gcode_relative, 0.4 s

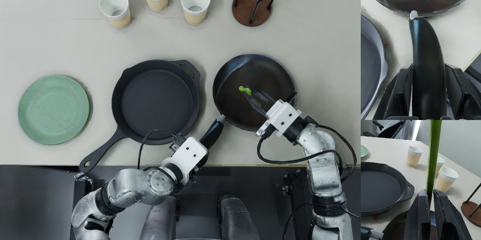R 351 -110 168, 68 73 -11, 72 -64 27, 6. L 247 -15 66, 54 -54 -65, -70 -71 0, 31. Camera 149 8 865, 20 3 -98, 0 -100 -3

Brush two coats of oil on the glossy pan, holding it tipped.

T1 G91 G1 X-28.1 Y-47.0 Z-3.8 A0.5 B0.8 C-4.0 S0.0
T2 G91 G1 X0.0 Y0.0 Z0.0 A0.0 B0.0 C0.0 S0.0
